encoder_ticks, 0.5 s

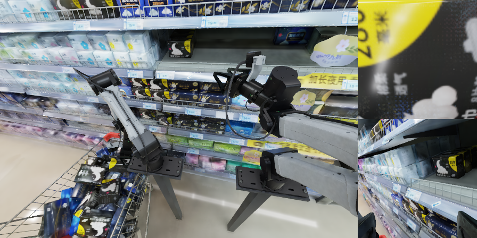R joints 19 47 13 43 -31 18, 248 -24 103, 64 76 12, 76 -60 -24, 75. L joints 50 146 55 -18 -32 -69, 77 430 -334, -58 13 -80, 76 44 -48, 89. Camera -244 2 404, 65 21 -73, 20 -97 -10
2263,2580,2191,2532,1695,2258,75,2617,3707,2674,1841,1682,1259,89

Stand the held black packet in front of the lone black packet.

2263,2580,2191,2532,1695,2258,74,2415,3270,2373,1962,1791,1694,48
